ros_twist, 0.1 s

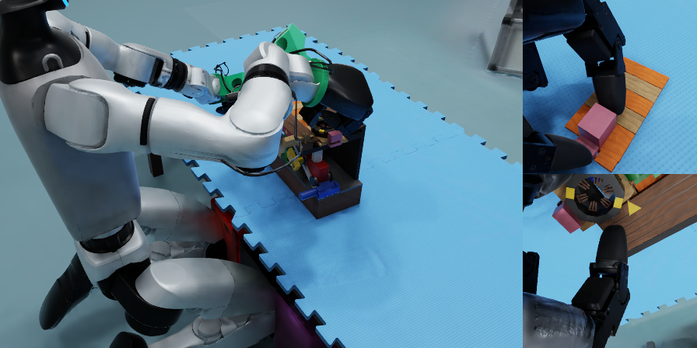R 381 -115 198, 5 30 -95, 99 -11 2, 44, tips 4 59 127, 1 112 120, -42 46 51. L 413 180 17, 21 -45 -86, -90 -43 0, 30, tips -5 -70 128, -7 -107 124, -46 -48 60. Camera -94 -681 655, 41 67 -62, 85 -53 0

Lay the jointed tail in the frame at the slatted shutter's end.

right_twist: {linear: {x: 0.000, y: 0.000, z: 0.000}, angular: {x: 0.00, y: 0.00, z: 0.00}}
right_gripper: {position: 0.050}
right_thumb: {thumb_x: 0.000, thumb_y: 0.000, thumb_z: 0.000}
right_index: {index_x: 0.000, index_y: 0.000, index_z: 0.000}
right_middle: {middle_x: 0.000, middle_y: 0.000, middle_z: 0.000}
left_twist: {linear: {x: -0.003, y: 0.010, z: 0.015}, angular: {x: -0.01, y: 0.00, z: -0.27}}
left_gripper: {position: 0.035}
left_thumb: {thumb_x: 0.000, thumb_y: 0.000, thumb_z: 0.000}
left_index: {index_x: 0.000, index_y: 0.000, index_z: 0.000}
left_middle: {middle_x: 0.000, middle_y: 0.000, middle_z: 0.000}
